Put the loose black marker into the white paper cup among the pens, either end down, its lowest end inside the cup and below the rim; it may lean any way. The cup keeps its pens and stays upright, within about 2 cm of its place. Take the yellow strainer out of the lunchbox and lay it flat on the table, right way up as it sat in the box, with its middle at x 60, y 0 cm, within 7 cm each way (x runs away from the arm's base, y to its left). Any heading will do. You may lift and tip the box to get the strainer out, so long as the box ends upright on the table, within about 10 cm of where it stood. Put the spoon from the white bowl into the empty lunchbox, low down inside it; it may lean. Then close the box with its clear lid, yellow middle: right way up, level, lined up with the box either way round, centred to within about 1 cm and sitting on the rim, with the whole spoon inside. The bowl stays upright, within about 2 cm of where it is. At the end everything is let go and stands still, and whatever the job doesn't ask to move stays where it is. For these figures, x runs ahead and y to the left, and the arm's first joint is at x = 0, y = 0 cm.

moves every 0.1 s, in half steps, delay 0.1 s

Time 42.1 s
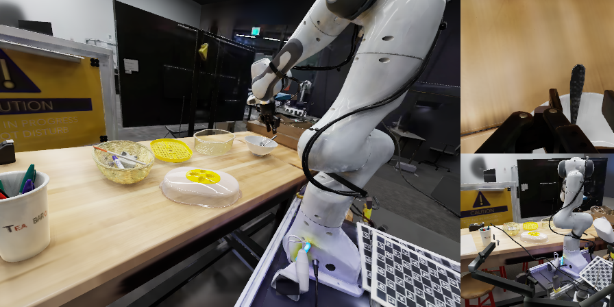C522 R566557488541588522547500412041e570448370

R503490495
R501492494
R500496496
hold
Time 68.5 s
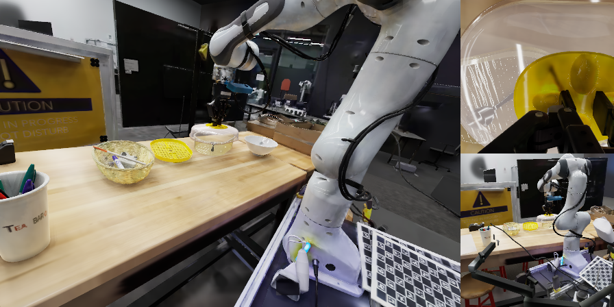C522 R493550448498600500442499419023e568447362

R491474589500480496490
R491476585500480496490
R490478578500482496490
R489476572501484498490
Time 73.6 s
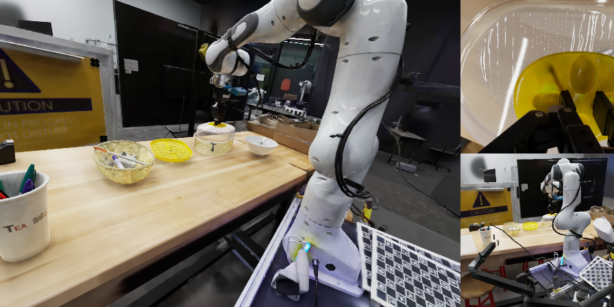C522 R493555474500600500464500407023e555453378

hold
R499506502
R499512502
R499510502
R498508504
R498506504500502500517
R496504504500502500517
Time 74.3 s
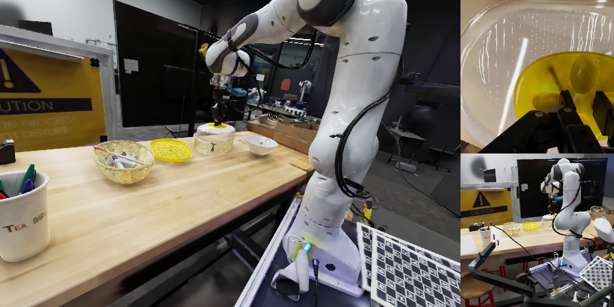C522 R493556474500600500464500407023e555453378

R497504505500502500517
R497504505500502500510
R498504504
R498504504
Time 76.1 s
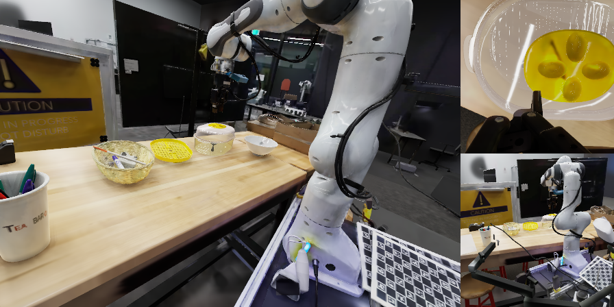C522 R491539476498600501463500407072e556452377

R514482489498500495510
R514494489
R514496489
R514496489
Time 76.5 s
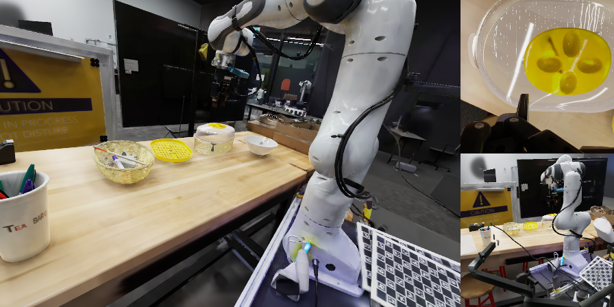C522 R491536476498600501463500407087e557451376

R513496493
R511494496
R508494497
R505494498
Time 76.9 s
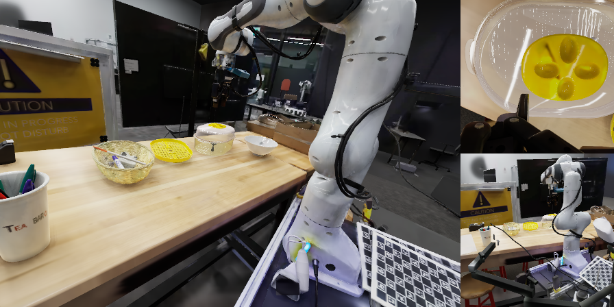C522 R492536475500600500463499407087e557451376

R503496499
hold
hold
hold
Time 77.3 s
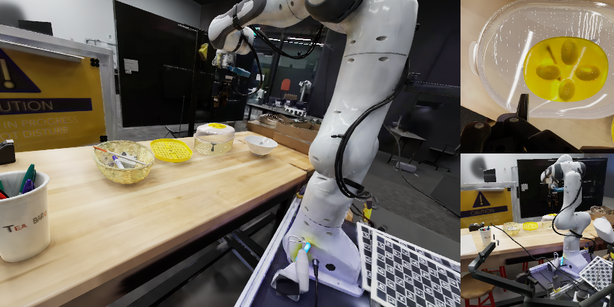C522 R493535475500600500463500407087e558451375

hold
hold
hold
hold
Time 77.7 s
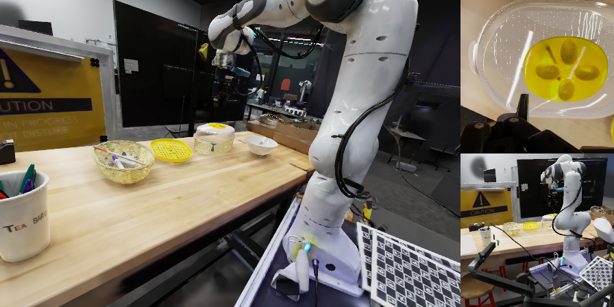C522 R493535475500600500463500407087e558451375

hold
hold
hold
hold
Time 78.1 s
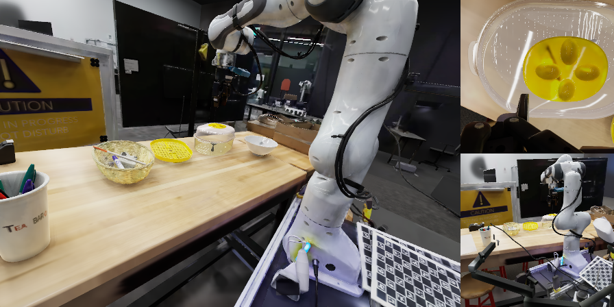C522 R493535475500600500463500407087e558451375

hold
hold
hold
hold
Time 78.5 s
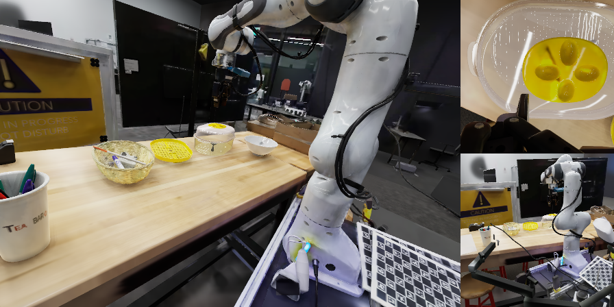C522 R493536474501600500463500407087e558451375

done
